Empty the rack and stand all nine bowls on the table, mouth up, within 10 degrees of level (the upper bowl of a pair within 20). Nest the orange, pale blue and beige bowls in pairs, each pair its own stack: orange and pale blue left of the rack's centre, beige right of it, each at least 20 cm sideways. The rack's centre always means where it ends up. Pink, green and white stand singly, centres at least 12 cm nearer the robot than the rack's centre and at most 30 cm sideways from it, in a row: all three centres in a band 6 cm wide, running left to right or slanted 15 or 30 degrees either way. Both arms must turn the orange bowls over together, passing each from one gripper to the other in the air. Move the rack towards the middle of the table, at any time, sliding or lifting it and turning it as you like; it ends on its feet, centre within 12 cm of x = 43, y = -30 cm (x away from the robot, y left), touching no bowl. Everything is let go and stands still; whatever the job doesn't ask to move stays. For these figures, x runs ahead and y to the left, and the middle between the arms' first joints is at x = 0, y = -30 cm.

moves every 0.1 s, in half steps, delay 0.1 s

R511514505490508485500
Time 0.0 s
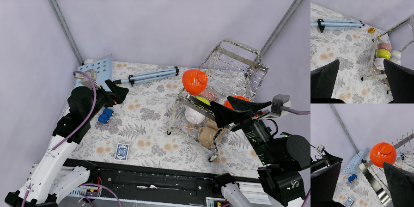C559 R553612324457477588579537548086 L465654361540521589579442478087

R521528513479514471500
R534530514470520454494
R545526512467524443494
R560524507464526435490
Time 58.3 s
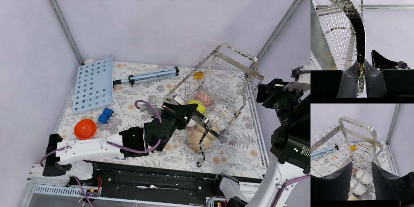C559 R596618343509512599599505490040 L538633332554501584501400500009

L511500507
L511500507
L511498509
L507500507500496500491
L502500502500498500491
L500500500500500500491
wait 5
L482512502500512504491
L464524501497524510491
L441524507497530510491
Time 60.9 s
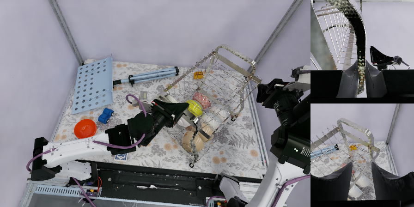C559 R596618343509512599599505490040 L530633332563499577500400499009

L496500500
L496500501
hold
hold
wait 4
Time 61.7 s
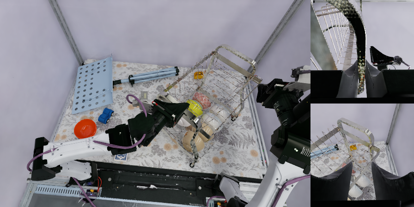C559 R596618343509512599599505490040 L530633332563499577500400499009

hold
hold
hold
hold
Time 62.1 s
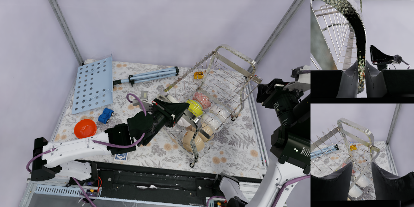C559 R596618343509512599599505490040 L530633332565499576500400499009

hold
L482514500498512504491
L466526502495526507491
L446526511493532507491
L435524520491530507491
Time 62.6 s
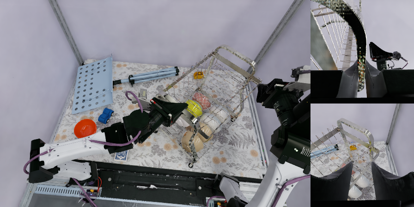C559 R596618343509512599599505490040 L528633332571499571499400499009

L436522530491528505491
L500500500500500500491
L500500500
L512500500498486500491
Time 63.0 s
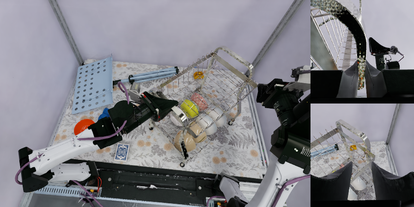C559 R596618343509512599599505490040 L521633334577499563499400499009

L511500505498490500491
L511500507498492500491
L511500507500492500491
L507500505500494500491
L504500502500498500491
L500500500500502500491
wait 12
L496490498500504500491
L488482497500510500491
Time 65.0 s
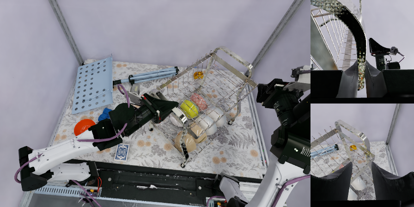C559 R596618343509512599599505490040 L521633333576499565499400499010

L484476500498512500491
L479472503498514498491
L477476509498512498491
L474482515498512498491
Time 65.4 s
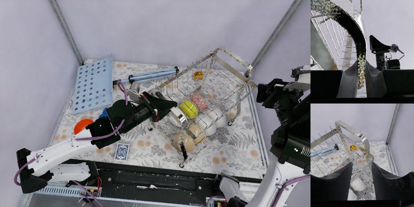C559 R596618343509512599599505490040 L520633333580500559500400500009

L469484520498512498491
L466486526496512498491
L463480536499510494491
L464472544501510492491
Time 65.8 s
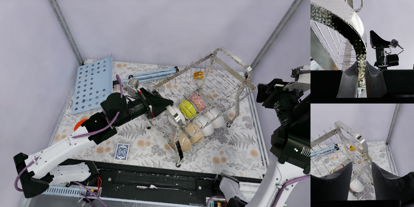C559 R596618343509512599599505490040 L517633335586501551501400501009

L463466550503510490491
L463458556505510489491
L464458562505508489491
L464458564505508489491
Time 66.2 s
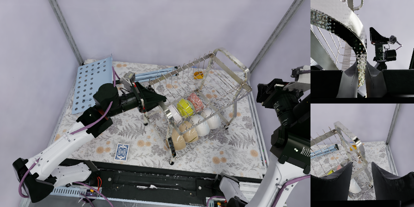C559 R596618343509512599599505490040 L511633339591501541501400501009

L465460566505506489491
L465460568505506489491
L465460570505506489491
L464460574505504489491
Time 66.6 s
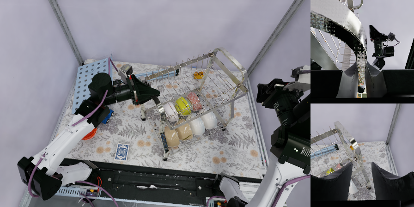C559 R596618343509512599599505490040 L506633345595501532501400501010

L466462576505504489491
L466462578505502491491
L468464581503502490491
L467464583503502490491
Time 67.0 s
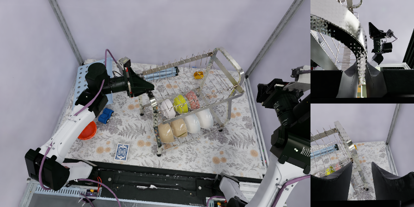C559 R596618343509512599599505490040 L501633352597500523500400500010

L467464583503500490491
L467466583503500492491
L469466585503500492491
L469468585503500492491
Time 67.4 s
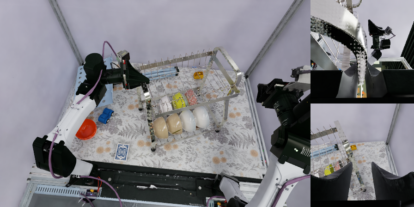C559 R596618343509512599599505490040 L497633359599500514500400500010

L471468587503498494491
L473470587501498494491
L473470587501498494491
L475470588501498494491
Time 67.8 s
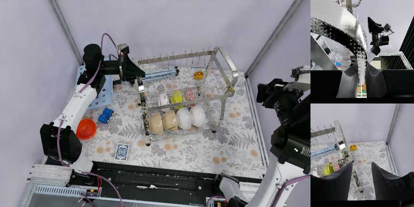C559 R596618343509512599599505490040 L493633367600499505499400500010

L475472588501496494491
L475472588500496496491
L477476586500496496491
L480478582500494496491
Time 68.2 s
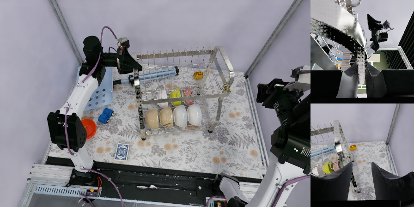C559 R596618343509512599599505490040 L490633375600499496499400500010

L485478573500490496491
L488480567500488496491
L490482563500486496491
L490482561501484494491
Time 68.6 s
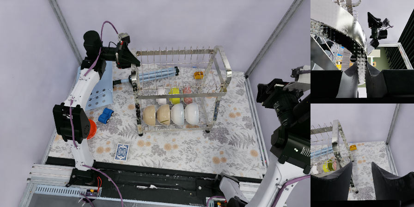C559 R596618343509512599599505490040 L488633380599500490500400500010

L490484561499484494491
L491484559499482494491
L497488558497480494491
L501492555495476493491
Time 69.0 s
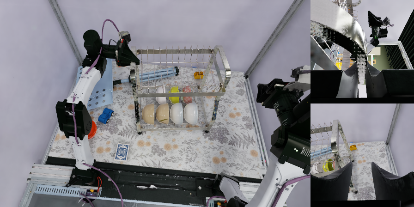C559 R596618343509512599599505490040 L487633382599500487500400500010

L501492553495474493491
L501492553495474493491
L501492553495474493491
L501492553495474493491
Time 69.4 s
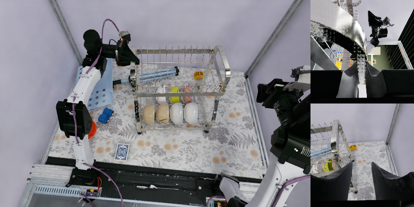C559 R596618343509512599599505490040 L487633383599500487500400500010

L501492553495474493491
L501492553495476493491
L501492553495474493491
L501492553495474493491
L501492553495474493491
L501492553495474493491
L501492553495474493491
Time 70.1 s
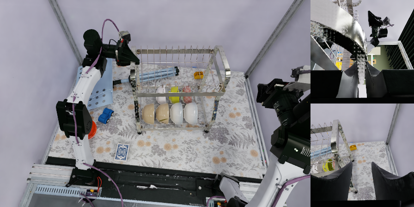C559 R596618343509512599599505490040 L487633383599500487500400500010

L502492551495476493491
L502492551495476493491
L502492549495476493491
L502492547497476494491
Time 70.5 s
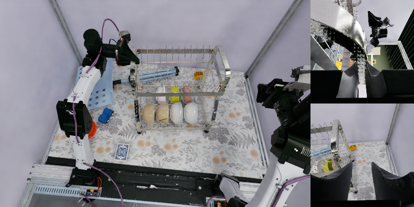C559 R596618343509512599599505490040 L487633383599500487500400500010

L502492545497476494491
L502492545497476494491
L502492545495476493491
L502492545495476493491
L502492545495476493491
L502492545497476494491
L502492545497476494491
L502492545497476494491
L502492545497476494491
L500500500500500500491
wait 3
R496534520490496519500 L500500502500498500529
R491570537477490535500 L500500502500498500529
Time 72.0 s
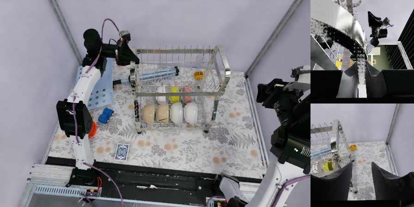C559 R596618343509512599599505490040 L487633383599500487500400500010

R490604561465488554500 L479498524500488498526
R487626575458486565500 L465494538502478496500
R485638585453486573500 L448490546502472496500
R480640582452488577500 L437486549505468495500
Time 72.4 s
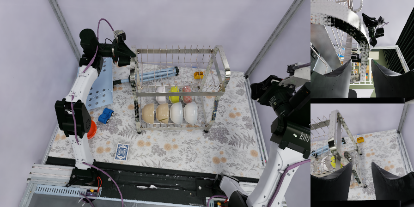C559 R596630352501527596597524492040 L482634388600500495500400503037

R470632577454488575500 L436486542506470497500
R463614572461488574500 L439486537506472497500
R461610574463488572500 L453488524508480497500
R458610577465488572500 L464488516510484499500
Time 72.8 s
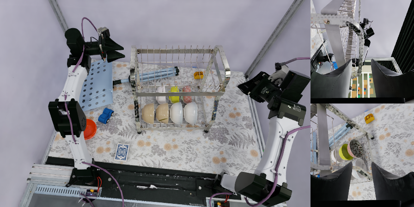C559 R596652366486548587584552485040 L469633397599498513497400505037

R449612572465488572500 L490490499510496499500
R439610565464486574500 L512494487510504501500
R429608552461486574500 L520494482510508501500
R424606543461486574500 L522496483510508501500
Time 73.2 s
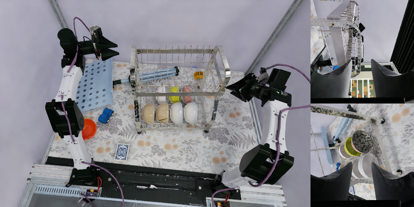C559 R591672377465557574563573473040 L464632400598497520496400504037

R414604529457486573500 L520496482508508501500
R407600519454486575500 L520496482508508501500
R399590501455486571500 L522498483508508503500
R395582489455486569500 L522498483508508503500
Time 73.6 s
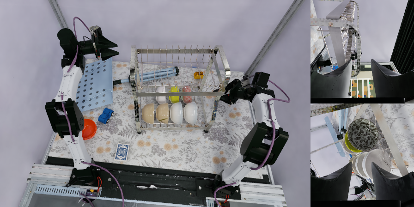C559 R581691383444558559540581457040 L464632400598497520496400504037

R399560473458486559500 L522498483510508503500
R405542468463486554500 L520494482512508501500
R424524466472488543500 L521490480514508502500
R438514468477490535500 L521490480514508502500
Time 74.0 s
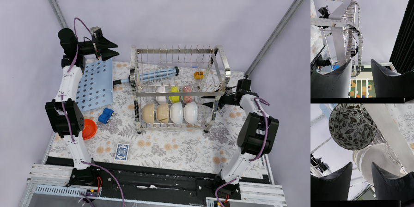C559 R568704381428554543523578442040 L464633400598498520496400506037

R465498477485494522500 L521492480512508501500
R484488486492496513500 L520494482510508501500
R493486489495498511500 L520494482510508501500
R493484491495498509500 L520496482510508501500
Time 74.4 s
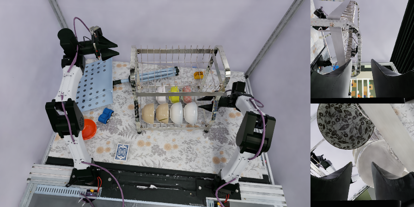C559 R564706379423551539520576439040 L464632400598497520496400504037

R491486491495498511500 L520496482510508501500
R491486489495498511500 L522496483510508503500
R491486489495498511500 L522498483508508503500
R491486489495498509500 L522498483508508503500
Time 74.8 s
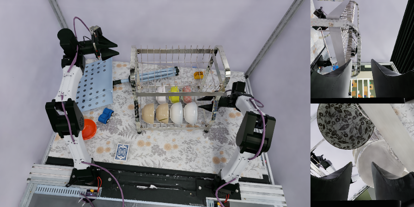C559 R564706379423551539520576439040 L464632400598497520496400504037

R491486489495498509500 L520494482510508501500
R491486489495498509500 L521490480512508501500
R491486489495498511500 L521490480514508502500
R491486489495498511500 L521492480512508501500
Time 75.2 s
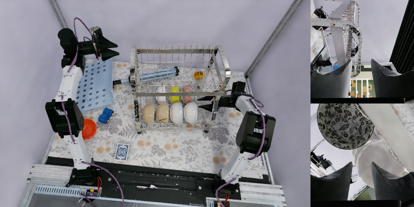C559 R564706379423551539520576439040 L464633400598498520496400505037

R491486489495498509500 L521492480512508501500
R491486489495498509500 L520494482510508501500
R491486489495498511500 L520494482510508501500
R491486489495498509500 L522496483510508501500
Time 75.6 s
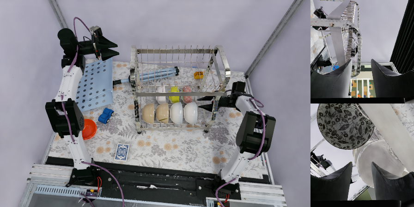C559 R564706379423551539520576439040 L464632400598497520496400504037

R491486489495498509500 L522496483510508501500
R491486489495498509500 L522498483510508503500
R491486489495498511500 L520498482508508503500
R491486489495498511500 L520498482508508503500
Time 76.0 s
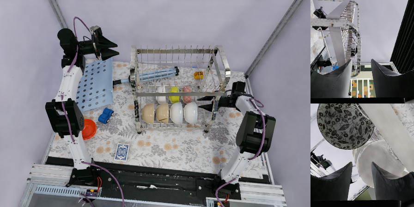C559 R564706379423551539519576438040 L464632400598497520496400504037

R491486491497498510500 L520494482510508501500
R491486491497498510500 L521492480512508501500
R491488491497498510500 L521490480514508502500
R493488491497498510500 L521492480512508501500
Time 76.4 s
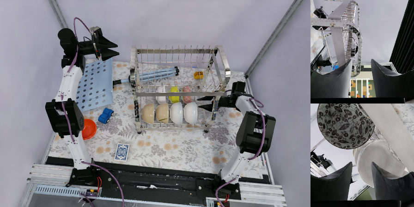C559 R564706379423551539519576438040 L464633400598497520496400505037

R493488491497498510500 L520494482510508501500
R493488491497498508500 L520494482510508501500
R491488491497498508500 L522496483510508501500
R491488491497498508500 L522496483510508503500
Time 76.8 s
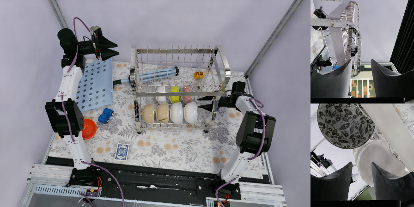C559 R563706379423550539519576438040 L464632400598497520496400504037

R493488491497498508500 L522498483510508503500
R493488491497498508500 L520498482510508503500
R493488491497498508500 L521492480512508501500
R493488491497498508500 L521490480512508501500
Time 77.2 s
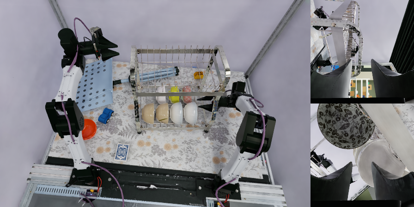C559 R563706379423550539519576438040 L464633400598498520497400506037

R493488491497498508500 L521490480514508502500
R493488491497498508500 L521492480512508501500
R493490491497498508500 L521492480512508501500
R495492493497498506500 L523492481510508501500
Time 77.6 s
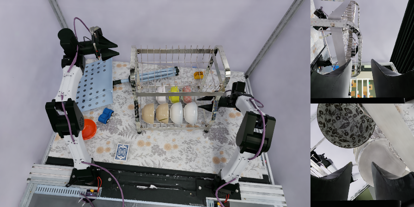C559 R563705378422550538518576438040 L464633400598497520497400505037

R497494496 L523494481510508501500
R499496496 L522494483510508501500
R498496498 L520494482510508501500
R500496500 L520496482510508501500
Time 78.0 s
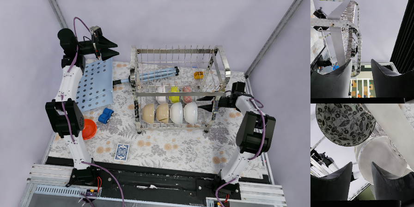C559 R563705378421549538517576437040 L464632400598497520496400504037

R498496500 L520496482510508503500
R500496500 L520498482508508503500
R500496500 L520498482508508503500
R500496500 L521494480510508501500
